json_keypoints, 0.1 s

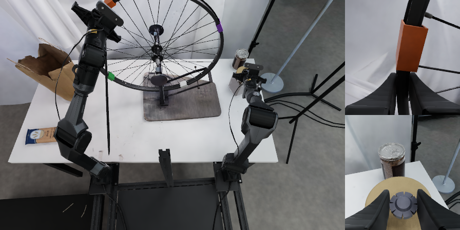R 475 -443 196, 87 -25 -43, -28 -96 0, 28. L 424 191 599, 100 7 -7, -1 -61 -79, 13. Camera -192 -48 1021, 46 1 -89, -2 -100 -2
{"right": {"points": [370.8, -412.6, 247.3, 481.8, -419.9, 196.2, 468.2, -466.3, 196.2]}, "left": {"points": [304.9, 182.3, 607.4, 424.2, 180.8, 586.3, 424.4, 201.1, 612.7]}}

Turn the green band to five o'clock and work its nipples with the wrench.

{"right": {"points": [369.0, -410.5, 247.7, 476.1, -431.4, 196.8, 470.5, -450.6, 196.8]}, "left": {"points": [304.9, 183.7, 606.1, 424.2, 183.8, 586.5, 424.4, 201.6, 609.3]}}
